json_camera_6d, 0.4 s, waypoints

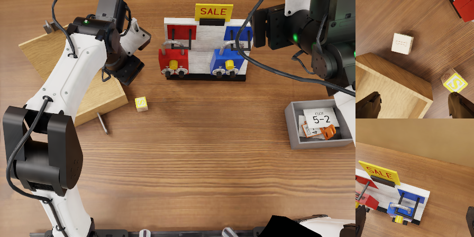R 186 -205 655, -22 -52 82, 96 -27 9, 90. L -137 -128 874, 8 10 99, 80 58 -12, 59. Camera 910, -1 -33 -94
{"right": {"position": [0.186, -0.205, 0.655], "rotation": [-0.179, -0.809, -0.560, 0.958, -0.272, 0.087], "gripper": 0.090}, "left": {"position": [-0.137, -0.128, 0.874], "rotation": [0.592, -0.806, 0.032, 0.802, 0.584, -0.122], "gripper": 0.059}}

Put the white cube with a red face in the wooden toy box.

{"right": {"position": [0.186, -0.205, 0.655], "rotation": [-0.179, -0.810, -0.558, 0.958, -0.272, 0.087], "gripper": 0.091}, "left": {"position": [-0.149, -0.151, 0.914], "rotation": [0.692, -0.701, 0.174, 0.722, 0.669, -0.177], "gripper": 0.058}}
